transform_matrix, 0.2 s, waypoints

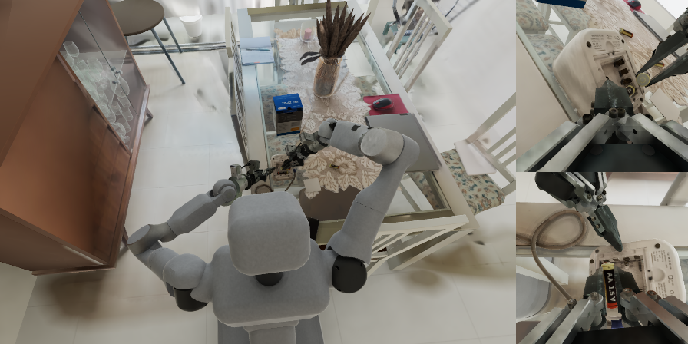R 516 -130 79, 1 59 -81, 99 10 9, 13. L 532 -91 59, 54 -76 -38, -59 -65 47, 0. Camera -155 23 1143, 53 -3 -85, -9 -100 -3
right matrix: -0.131 0.991 0.014 0.516 0.803 0.097 0.588 -0.130 0.581 0.088 -0.809 0.079; gripper: 0.013
left matrix: 0.600 -0.594 0.536 0.532 0.028 -0.654 -0.756 -0.091 0.800 0.468 -0.376 0.059; gripper: 0.000

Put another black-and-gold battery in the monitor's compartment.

right matrix: -0.132 0.991 0.014 0.517 0.803 0.099 0.587 -0.129 0.581 0.088 -0.809 0.080; gripper: 0.007
left matrix: 0.600 -0.594 0.536 0.532 0.028 -0.654 -0.756 -0.091 0.800 0.469 -0.376 0.058
